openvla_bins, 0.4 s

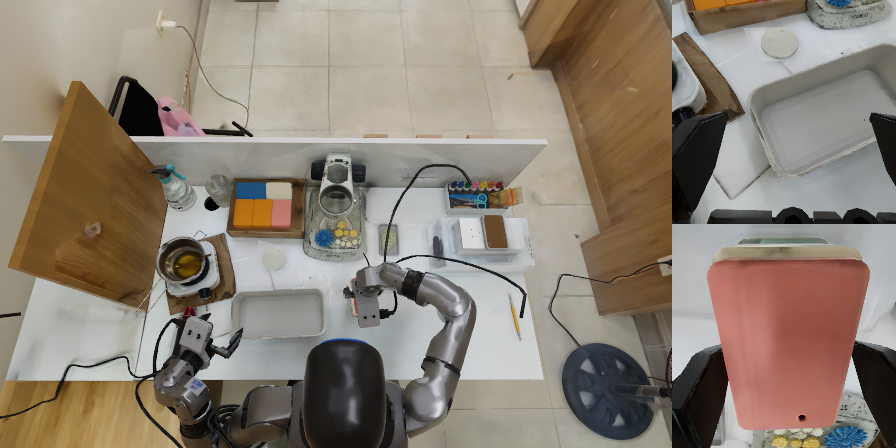R 67 182 952, -2 37 93, -99 10 -6, 65. L -253 226 825, 34 -45 83, 92 33 -20, 82. Camera 1037, 1 -37 -93

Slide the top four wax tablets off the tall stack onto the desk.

128 128 129 129 128 127 139 128 128 128 128 128 128 255
